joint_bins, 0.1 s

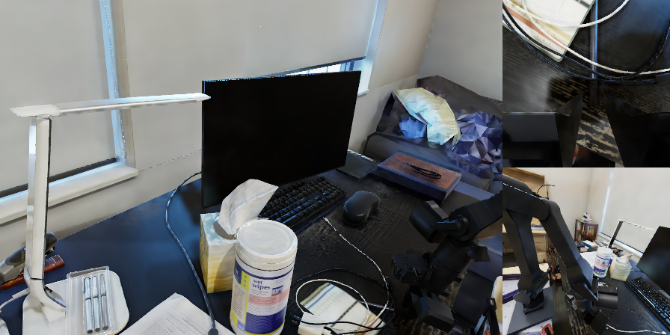R joints -35 87 27 -23 -12 -58, 194 -91 17, 22 11 -97, 41 -91 -1, 26. Camera 170 561 591, 51 -73 -45, -79 -60 8

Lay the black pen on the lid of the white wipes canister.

128 128 128 128 128 128 0
